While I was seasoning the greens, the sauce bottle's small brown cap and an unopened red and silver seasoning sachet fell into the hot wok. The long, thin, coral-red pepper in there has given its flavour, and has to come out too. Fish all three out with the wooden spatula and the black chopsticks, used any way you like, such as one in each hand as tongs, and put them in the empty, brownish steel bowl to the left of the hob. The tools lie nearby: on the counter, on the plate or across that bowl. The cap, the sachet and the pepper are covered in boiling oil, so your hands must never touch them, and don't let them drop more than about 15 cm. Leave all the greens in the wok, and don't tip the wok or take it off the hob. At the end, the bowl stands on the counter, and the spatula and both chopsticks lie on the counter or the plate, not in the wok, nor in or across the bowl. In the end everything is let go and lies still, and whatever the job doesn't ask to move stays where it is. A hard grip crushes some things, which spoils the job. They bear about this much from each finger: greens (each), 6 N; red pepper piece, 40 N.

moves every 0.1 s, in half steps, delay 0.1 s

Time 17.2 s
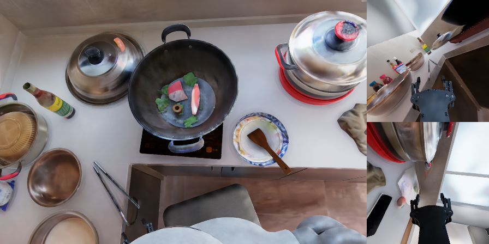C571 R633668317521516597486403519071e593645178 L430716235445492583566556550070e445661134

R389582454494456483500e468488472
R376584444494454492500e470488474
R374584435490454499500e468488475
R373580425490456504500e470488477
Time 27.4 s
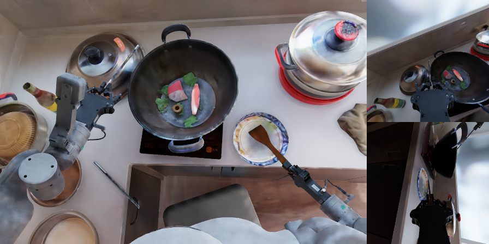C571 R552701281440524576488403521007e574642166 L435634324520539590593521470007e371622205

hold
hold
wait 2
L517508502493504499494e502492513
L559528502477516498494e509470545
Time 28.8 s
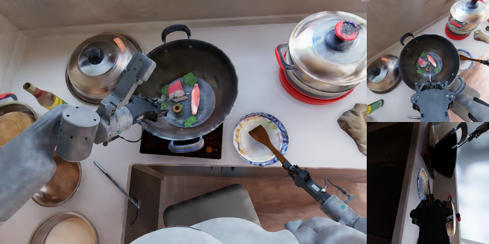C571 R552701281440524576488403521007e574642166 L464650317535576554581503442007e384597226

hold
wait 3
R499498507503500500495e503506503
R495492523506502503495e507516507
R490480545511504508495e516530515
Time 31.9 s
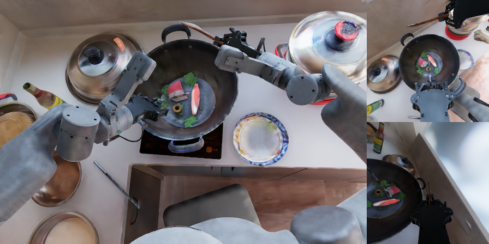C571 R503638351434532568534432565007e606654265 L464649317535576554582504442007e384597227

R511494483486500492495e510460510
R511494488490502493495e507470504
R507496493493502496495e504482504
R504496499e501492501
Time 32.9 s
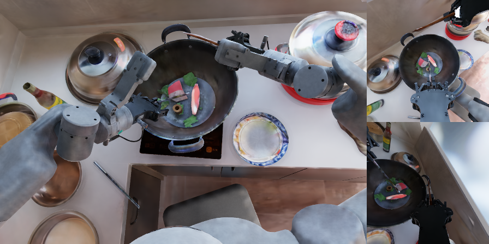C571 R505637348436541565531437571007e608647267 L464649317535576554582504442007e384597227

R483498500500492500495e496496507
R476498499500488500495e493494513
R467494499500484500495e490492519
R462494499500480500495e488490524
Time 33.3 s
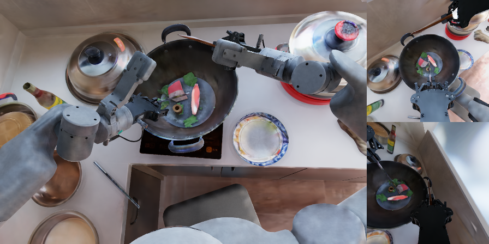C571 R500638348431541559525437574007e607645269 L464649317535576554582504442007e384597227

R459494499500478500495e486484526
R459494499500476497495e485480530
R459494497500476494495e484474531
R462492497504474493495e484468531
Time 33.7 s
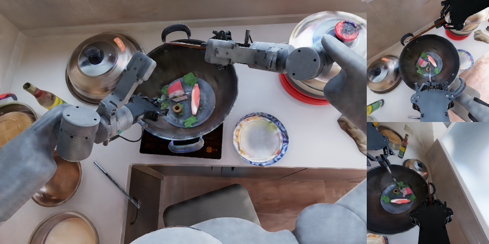C571 R493637347423543548513437577007e604642274 L464649317535576554582504442007e384597227

R465494496504474490495e482464530
R472496501504474487495e482458530
R480494503505474486495e482452527
R493494507507478484495e485448522
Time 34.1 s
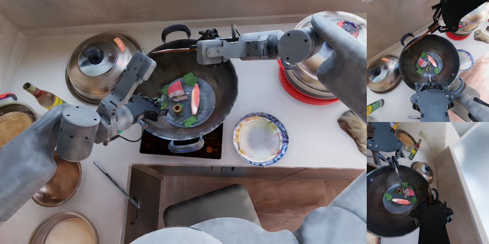C571 R487638346419550531490436576007e601634280 L464649317535576554582504442007e384597227

R503494511508480483495e486446517
R513494515508482480495e488442513
R524492521509484479495e489440509
R534488522511486477495e492442503
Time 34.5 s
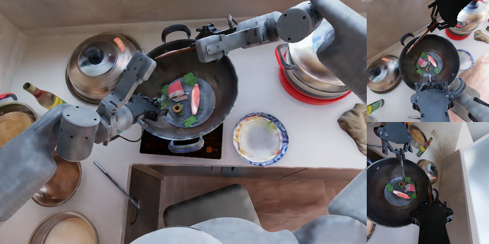C571 R489638348423559523471435570007e599623282 L464649317535576554582504442007e384597227

R544488526511490477495e494444497
R553484529511494477495e496446493
R559482529509496479495e497448489
R560478527510498481495e498454487
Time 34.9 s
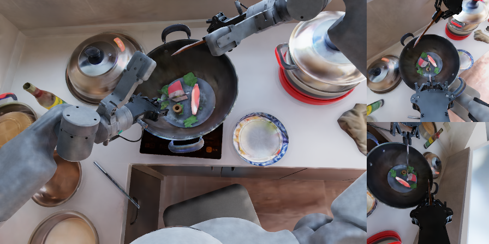C571 R500636353432570523456437564007e598613282 L464649317535576554582504442007e384597227

R557478524508498483495e500460486
R553478520508500486495e500466486
R546482516505500489495e501472487
R534486511505500491495e501480490
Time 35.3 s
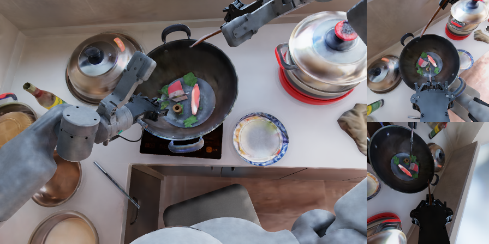C571 R511633357439575525449439560007e598606279 L464649317535576554582504442007e384597227

R520490508504500496495e500488494
R509494503e500494497
hold
hold
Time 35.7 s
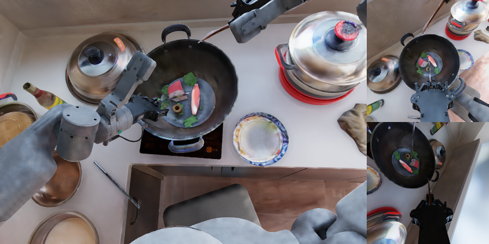C571 R513632358441576527448439559007e597604279 L464649317535576554582504442007e384597227

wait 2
R483512489497494494495e489490506
R451544461494476480495e465468519
R425582428489456465495e435442527
R430604408485446455495e413424527
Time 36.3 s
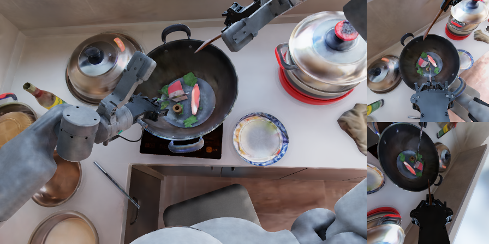C571 R507637353445582518436445554007e593600280 L464649317535576554582504442007e384597227

R460602409486448451495e404422519
R490582429489460456495e415434507
R505550457492476470495e441456501
R507522484497492486495e473480499
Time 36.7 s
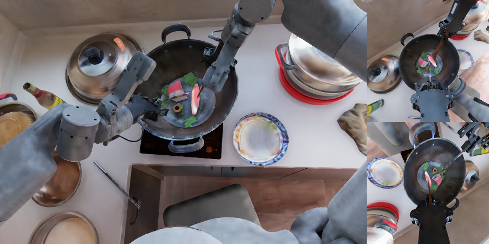C571 R500656336471596494409475532007e577587284 L464649317535576554582504442007e384597227

R501504499
R500500500
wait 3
R499506496 L496506496500502497494
R496512493501500499495 L493512493501502496494
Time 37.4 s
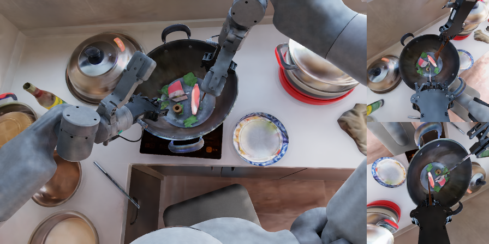C571 R500657335473596494408476532007e574585284 L464650317536576554581503442007e383598226

R497514492 L490516490503502494494
R498514490503500497495 L490518487503502494494
R500518494e511516505 L491522492
R500522497e513522510 L497526497
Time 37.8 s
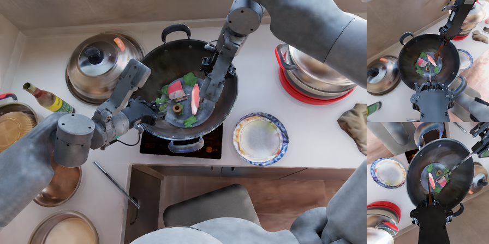C571 R500660334475597496408477531007e575585284 L462653315539574555581502441007e381601224

R499528496 L501528499
R497528497 L500528497
R500524500 L499524499
R501522499 L499522499
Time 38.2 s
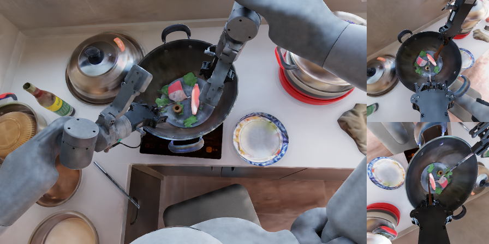C571 R499665334474597495408477531007e577588285 L463658315539574555581502441007e380603224

R503516494501508504495 L500514500
R504510487503516508495e544520489 L500506503
R507506484504518510495e552524486 L501500504
R500504483504516513495 L503500506
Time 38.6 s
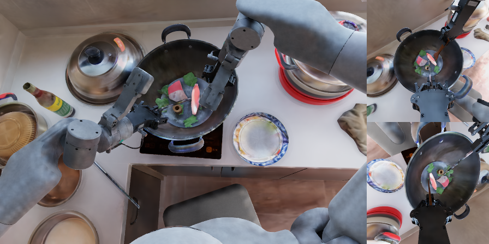C571 R500667332470595500412472539007e582590283 L463660316539574555581502441007e380604225

R502504483504516513495 L504500504
R502506483506516511495 L504500504
R504508482506516511495 L504500504
R504506482506516511495e546540484 L504500504
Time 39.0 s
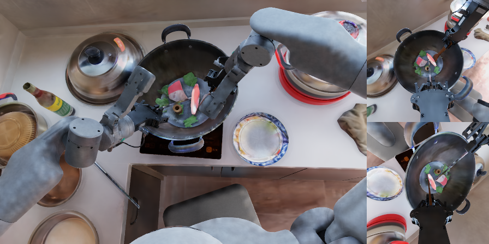C571 R500669329463592508420463548007e590594280 L464660316539574555581502441007e381604226

R500502489503512506495e531536494 L508500500
R494502492500506503495 L513498496
R493502496500504500495 L515498493
R494502497500504500495 L517498491
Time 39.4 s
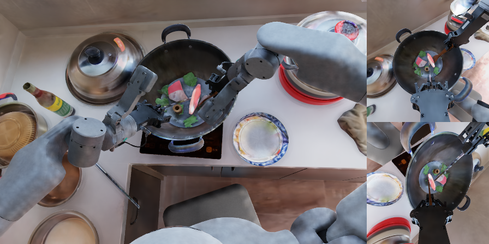C571 R500669328461591512425461553007e594598278 L465660316539574555581501441007e381603227

R493500499500504500495 L518498490
R493500499501504501495 L518498490
R493500499e503510503 L513500493
R496498499 L510500493
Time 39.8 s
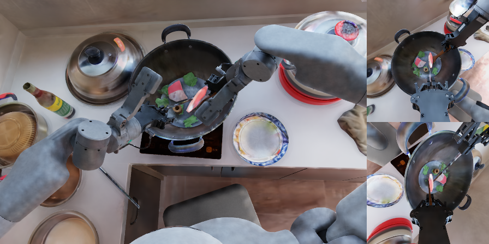C571 R499669328461591513426461555007e594598279 L467659315538574555581502442007e382602227

R497494500 L508496494
R497488500 L507490496
R496480501 L507482496
R497472503 L506476497
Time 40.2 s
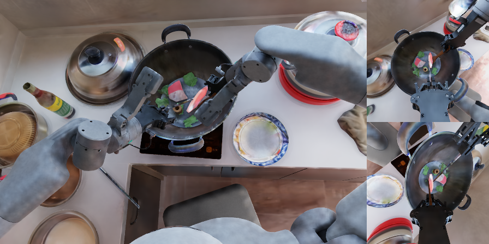C571 R499669327462591513426461555007e594599279 L468658315538574555581502441007e382602227

R496468504 L506472497
R496468504 L504472499
R496470504 L506474497
R497470503 L506474497
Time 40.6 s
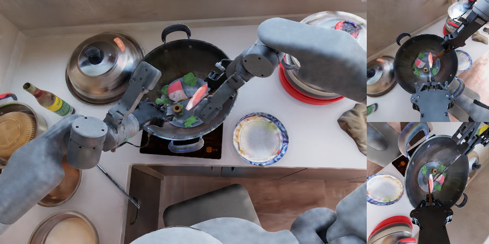C571 R499664327461591513426461555007e594598278 L468653315538574555581502441007e383600227

R497480503 L506484497
R497488503 L506494497
R496494501 L504500496
R496496501 L504500496
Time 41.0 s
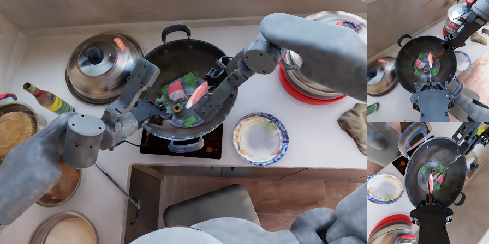C571 R499661327461591513426461555007e594597278 L468651315538574555581502441007e383599226

R497496503 L504500496
R497496503 L503500497
R497496503
R497496503
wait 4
R496488499499502501495 L493492496503502497494
R493476499499504501495 L483484492504502493494
R493470499499504501495 L477482492505502491494
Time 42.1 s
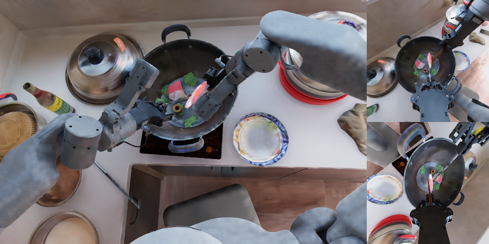C571 R498658327460591513427460556007e594596278 L467649314541572556580501440007e382600224

R493474499 L481484493504500493494
R491478497499504501495 L483486492503500494494
R491478497e493478490 L480486489504502496494
R490476496500502503495e493476490 L477484489506502494493
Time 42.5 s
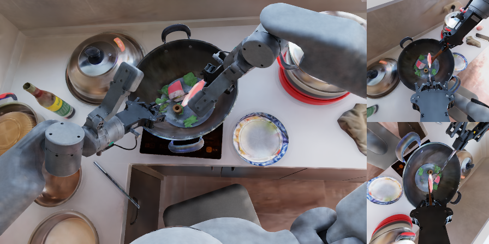C571 R496654327460591513429460558007e593594277 L463646312545569557579499439008e378603218

R493478499500502503495 L480486492504500496493
R491484497497502503495 L480488492
R487486496 L477490489501502499493
R486486495497502503495 L474488489
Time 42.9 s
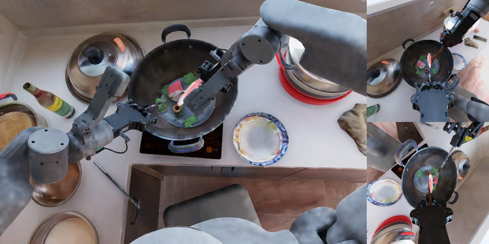C571 R494650326458590512430459559007e591592277 L459643310546567558579499439008e376606213

R490490496 L479492491501500499493
R487492496497500503495e490484496 L479492491
R483492495e486482497 L474494489
R483490495499500501495 L474492489503500500493
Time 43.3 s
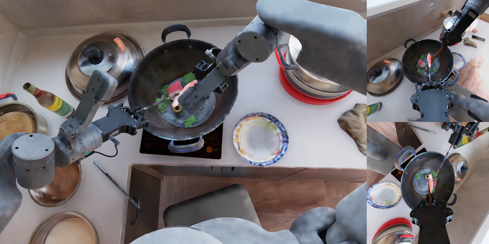C571 R490648324456589510431459560007e589590277 L454641308547566559579498438008e374608208

R483490495 L474492489
R481492493499500501495 L473492488
R481492493 L473492488503502500493
R481492493499500501495 L473492488
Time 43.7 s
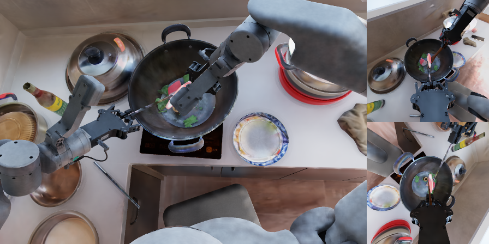C571 R486646323454589509431458560007e587588277 L449640305548565559578499437008e373611203

R486494495 L480494492
R486492495 L480494492503500500493
R484490493 L476492488e499504469
R480488492e484480493 L471490486504500499493e499506466
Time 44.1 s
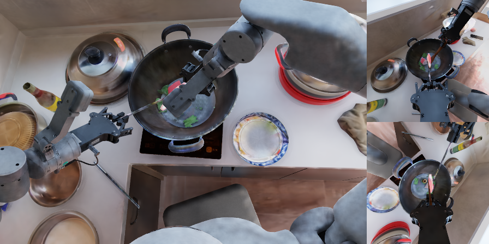C571 R483644321454588508431458560007e585586278 L445638303549564560577500437008e373613198

R486490495e487482493 L480492492
R489490495503500500495 L480492492504500501493
R487488493 L477492489504500501493
R481486490503500500495 L474490486506500500493
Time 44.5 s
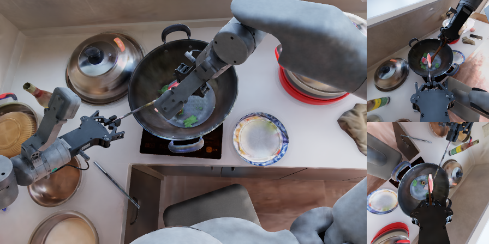C571 R479642319453588509432457559007e582583277 L441637300549562561577502436008e372615193

R484488493 L479492491
R486488492504500501495 L479490491506500500493
R484486490 L477488489506500500493
R483484489 L477486486506498500493
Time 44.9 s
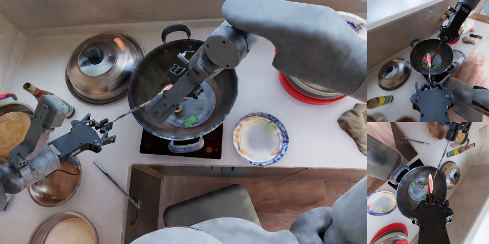C571 R476639318453587511432456558007e581582277 L438635298550560563576504436008e372618189

R481486490503500503495 L477486486506498500493
R481486490 L474486486506500503493
R481488488504500501495 L476488485506500503493
R480486489 L477488486
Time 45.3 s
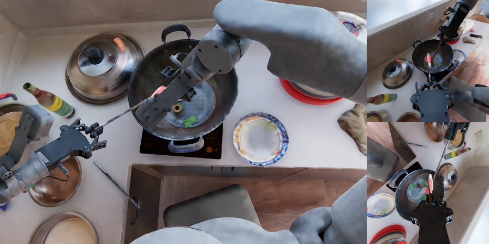C571 R471636315451586513433453557007e579580277 L433632295549558565576508436008e373622184

R484490490503498500495 L480490489504498501493
R484490490 L479490488
R481490488504498501495 L476490485504498501493
R479490488 L473490485
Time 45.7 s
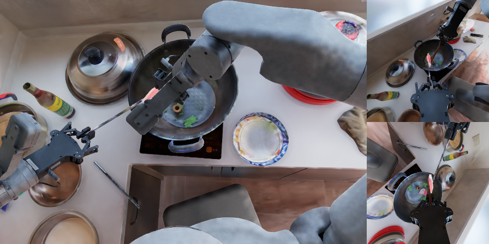C571 R467633313450585514432452555007e576579276 L429630292548556567576510436008e373625180

R484494490 L480492489504498501493
R483494492503500500495e492504509 L480494489
R480494489504498501495e490504510 L477494486503498503493
R477496486 L474494484503498503493
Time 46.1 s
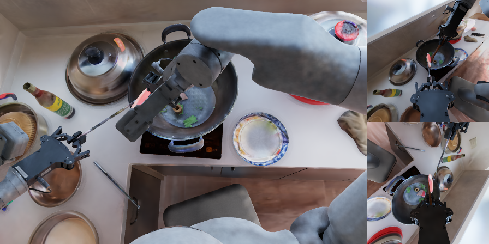C571 R463632310449585515432450554007e574578277 L425629289547556568577512437008e374628177

R484498490 L481496490
R484500490 L480496489503496500493
R480500489503498500495 L477498486
R477500486 L473498485
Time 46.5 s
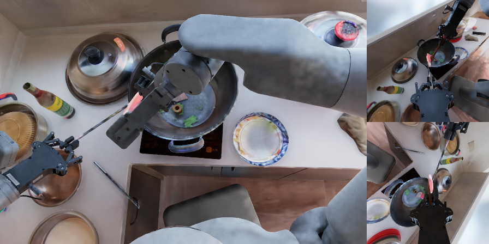C571 R459631308449584515432449552007e571577278 L421628286546555570577514438008e375631174

R480502489 L477498486501498501493
R479502491501498501495 L476498488503496500493
R479504491 L474500486501496501493
R477506486 L474502484501496501493
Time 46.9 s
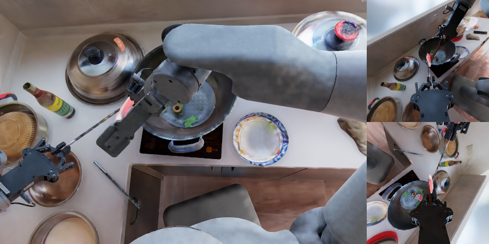C571 R454631305448584515431448550007e568576278 L417628283545555571578515439008e377634171

R480504489500498500495 L477500486
R480506492 L479502488500494500493
R479508491500498500495 L476502488499494501493
R477510489501496501495 L476504485500496503493
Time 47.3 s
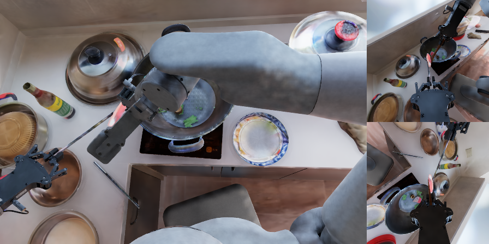C571 R450632303447584515431447549007e564575279 L413629280542556572579516441008e378637169

R480510492 L476502488500496503493
R480512492500498500495 L479504488499494501493
R479514491499498501495 L479506488499494501493
R477514489499496501495 L476508488499494501493
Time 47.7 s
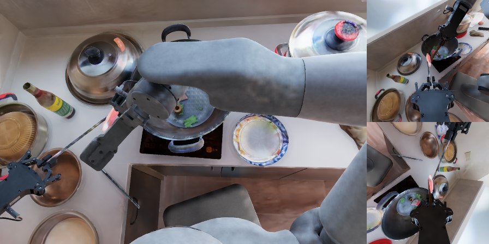C571 R445634301445582514430446547007e561575280 L409629277539557573580517443008e379639167

R486512492 L483506492
R484512493 L483506492499496501493
R481514493 L479508491497496503493
R480518492499498501495 L477510489496494501493e508492483
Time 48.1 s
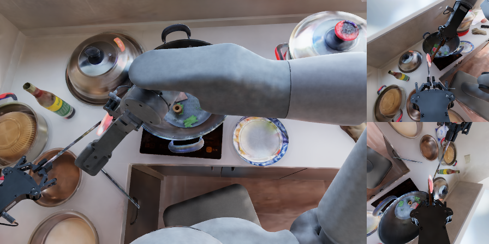C571 R441636298445582513430446546007e558576281 L406631274537558572581518444008e380640165

R484516493e488510513 L480508492497494500493e510488481
R484518493 L481512493497494500493
R483518492 L479514493494494500493
R481520490 L479514493494496500493
